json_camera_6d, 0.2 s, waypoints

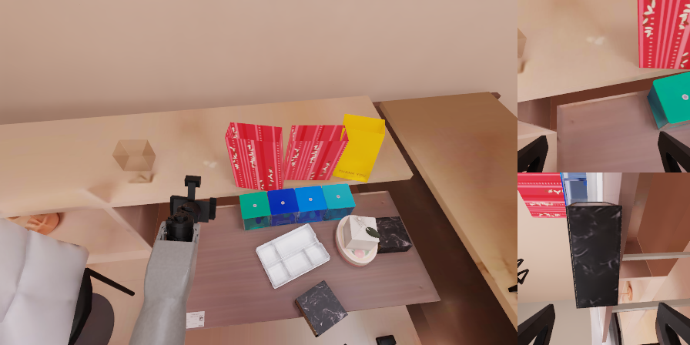R 287 599 859, -48 -63 61, 6 67 74, 82. L -200 92 832, -4 -23 97, 99 9 6, 89. Base. Camera 1078, -2 -60 -80
{"right": {"position": [0.287, 0.599, 0.859], "rotation": [0.877, -0.391, 0.278, 0.063, 0.669, 0.741], "gripper": 0.082}, "left": {"position": [-0.200, 0.092, 0.832], "rotation": [0.101, -0.970, -0.222, 0.994, 0.091, 0.057], "gripper": 0.089}, "base": [0.000, 0.000, 0.000]}

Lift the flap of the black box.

{"right": {"position": [0.287, 0.588, 0.864], "rotation": [0.875, -0.397, 0.276, 0.066, 0.663, 0.745], "gripper": 0.081}, "left": {"position": [-0.201, 0.092, 0.831], "rotation": [0.102, -0.971, -0.218, 0.994, 0.091, 0.057], "gripper": 0.089}, "base": [0.000, 0.000, 0.000]}
